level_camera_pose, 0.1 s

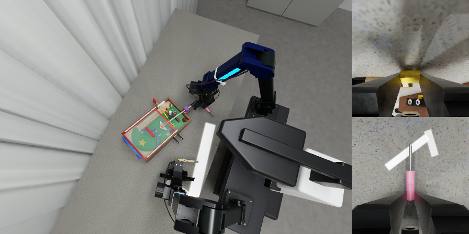R 177 942 336, 10 99 -14, -79 -1 -61, 13. L 13 948 -8, 8 77 63, -99 0 13, 25. Camera 962, 0 96 28, 100 0 0
R544736334510599486421499439013 L503737248508577563401500513025

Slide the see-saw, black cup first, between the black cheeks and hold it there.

R544736334510599486421499439000 L503736248508577563401500513000
